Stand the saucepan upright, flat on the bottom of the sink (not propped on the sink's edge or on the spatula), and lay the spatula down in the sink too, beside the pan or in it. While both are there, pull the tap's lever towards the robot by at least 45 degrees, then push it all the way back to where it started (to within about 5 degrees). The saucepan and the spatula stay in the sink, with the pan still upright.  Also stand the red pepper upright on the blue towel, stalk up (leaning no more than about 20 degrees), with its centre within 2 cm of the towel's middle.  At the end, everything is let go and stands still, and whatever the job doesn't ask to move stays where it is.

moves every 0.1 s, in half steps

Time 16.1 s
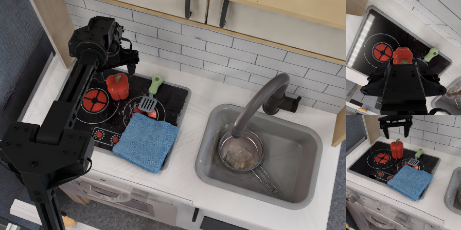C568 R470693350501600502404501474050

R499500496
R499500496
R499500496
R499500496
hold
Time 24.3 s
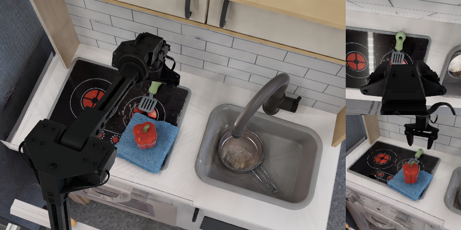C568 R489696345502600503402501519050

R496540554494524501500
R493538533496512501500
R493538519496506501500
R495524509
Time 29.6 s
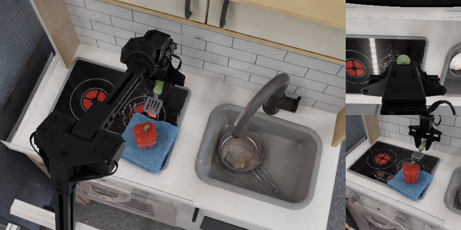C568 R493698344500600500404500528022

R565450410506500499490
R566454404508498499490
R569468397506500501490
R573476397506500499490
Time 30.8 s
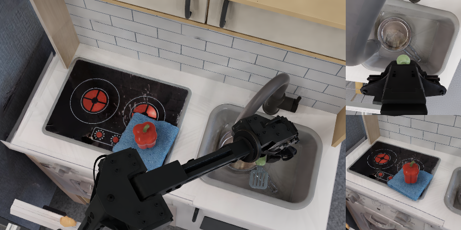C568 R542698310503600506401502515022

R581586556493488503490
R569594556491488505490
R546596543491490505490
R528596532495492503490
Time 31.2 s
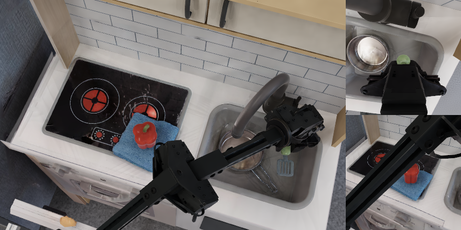C568 R557714319502600502401502510022

R510582518497494504490
R501570508
R497554504
R501542504
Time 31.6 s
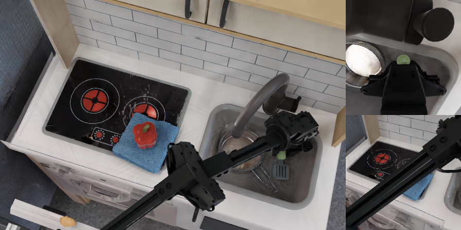C568 R557725320499600500400499509022

R499532504
R499526506
R499518504
R499510506
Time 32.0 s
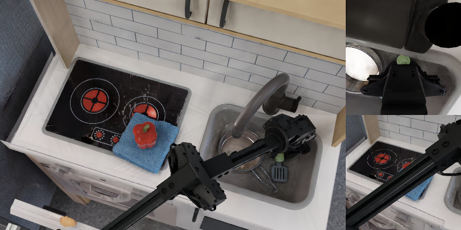C568 R557728320499600500400499509022

R501506506
R501506506
R501506506
R499506506
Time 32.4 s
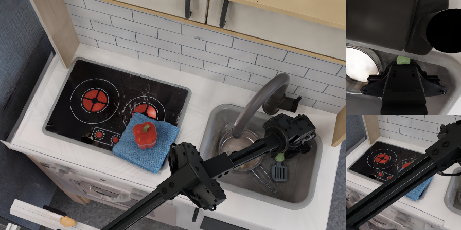C568 R557729320499600500400499509022

R499504504
hold
hold
hold
hold
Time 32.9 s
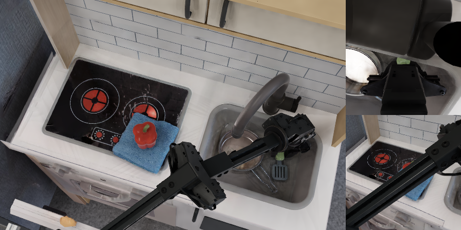C568 R557729320500600501400500508022

R500500500500500500514
R500500500500500500508
hold
hold
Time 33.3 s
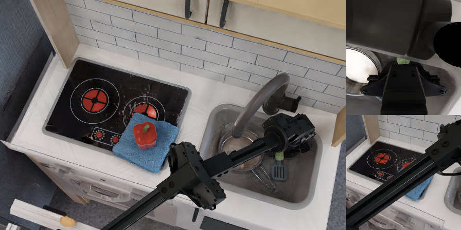C568 R557729320500600501400500508030

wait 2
R498478498
R494454497
R498434498506500499500
R506414499512502498500
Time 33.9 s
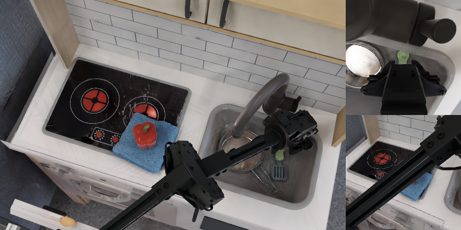C568 R557721321502600503400502506030

R510396512531504498500
R512388526549504499500
R520380527559506496500
R523380525561508495500
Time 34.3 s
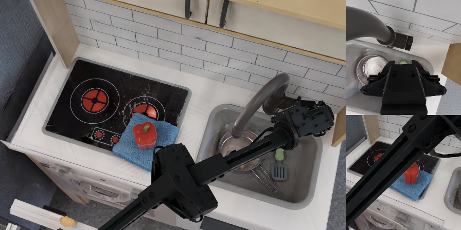C568 R558703328502595532400500506030

R523416525549508495500
R520448527537504497500
R509494536522502499500
R502532541510504499500
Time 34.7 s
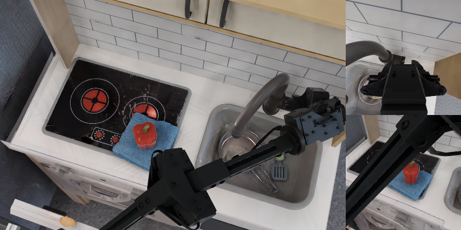C568 R561691335507582557401501510030

R497542532
R496532528
R499520522
R500516516
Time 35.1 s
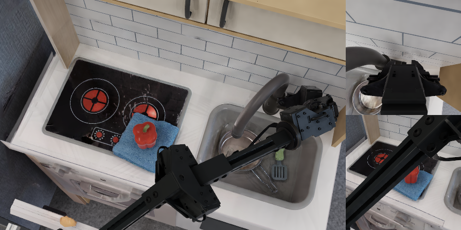C568 R561697339506582557400501509030

R501508506
R501500504
hold
hold
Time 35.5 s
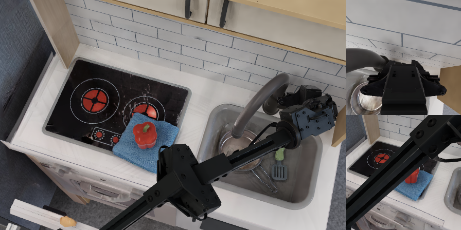C568 R561699340507581558400502509030

hold
hold
R498498500500500502470
R498500500500500502470
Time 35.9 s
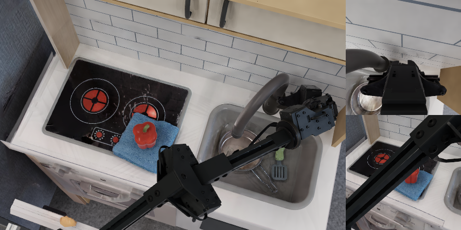C568 R561698340506581558400501509012

R500500500500500502484
R500500500500500500493
R500500500500500500493
R502500500500500500493
R502496486525500491493
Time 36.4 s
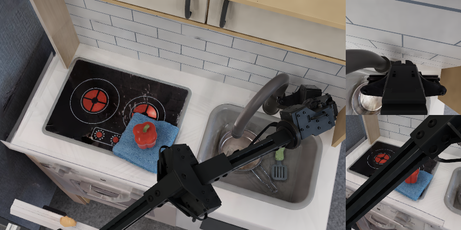C568 R561698340506581558400500509008

R502492474553500483493
R500494472563506481493
R496504473563506481493
R495514475563506483493
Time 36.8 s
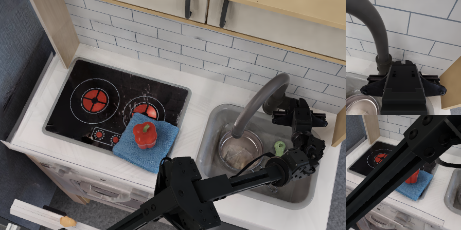C568 R560698338514546587401510510008

R495518477563502485493
R499514478561500482493
R501510482559500482493
R500508488534500491493
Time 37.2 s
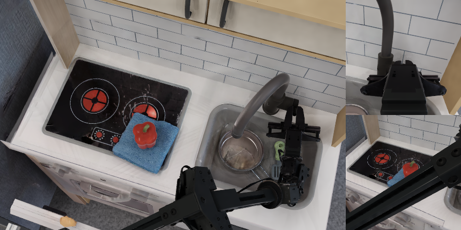C568 R559700335518499598403518518008

R499508494510500499493
hold
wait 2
R495498507477500507493
R492494515451500515493
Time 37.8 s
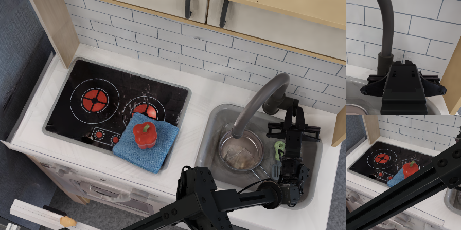C568 R560699335517506598403517516008

R502486516439502520493
R508476515441500516493
R508480517441500516493
R506482515443500514493
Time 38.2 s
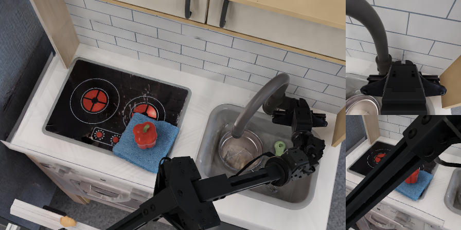C568 R560698338514552584401508511008

R502494516445500514493
R500504516445500514493
R498504516454496514493
R498502512460496511493
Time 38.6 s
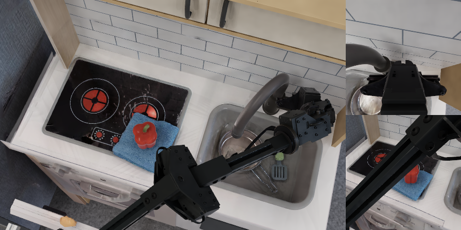C568 R561698340508578562401501512008

R497502508479496505493
R497502504494498501493
hold
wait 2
R498502502498500502521
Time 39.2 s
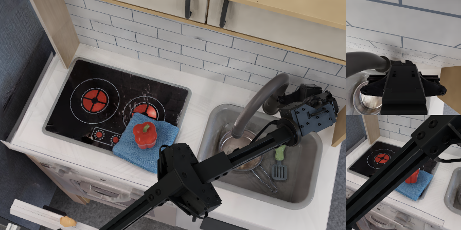C568 R561698340505583555400500510008

R500502502500500500521
R498500502500498500515
hold
hold
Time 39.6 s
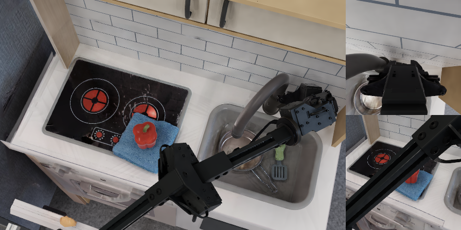C568 R561699341505583555401499511027

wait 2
R505482491
R513464482
R514462470
R507472463
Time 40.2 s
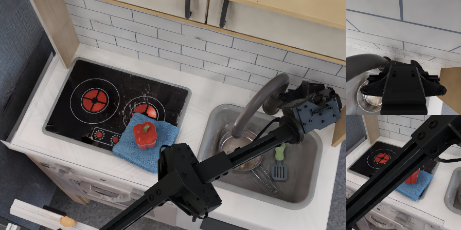C568 R561695339503584555400498508027

R506468440
R506464428
R506470428
R506474432
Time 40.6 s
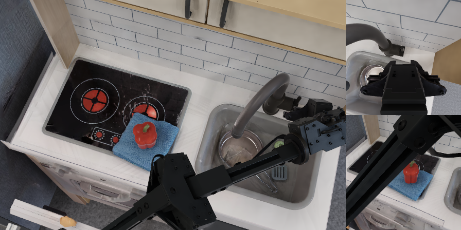C568 R561690327504585553400499508027

R506486458
R505490482
R503496494
R500498498
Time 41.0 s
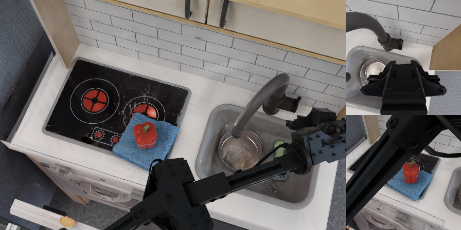C568 R561689323504585553400499510027

R500496498
R502496498
R502496498
hold
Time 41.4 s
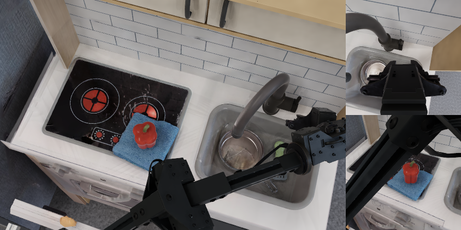C568 R561689324504584554400499509027

hold
hold
hold
hold
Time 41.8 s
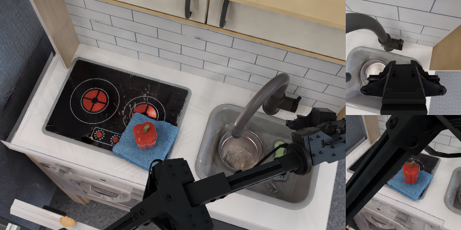C568 R561689324504584554400499510027

hold
hold
hold
hold
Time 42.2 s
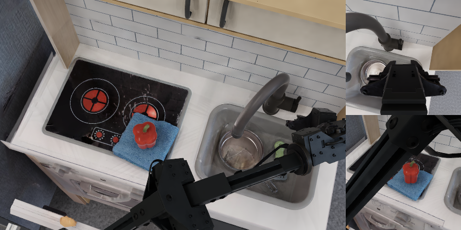C568 R561689323504584554400499510027

hold
hold
hold
hold
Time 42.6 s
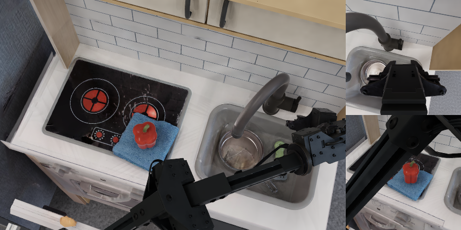C568 R561689323504584554400499510027

done
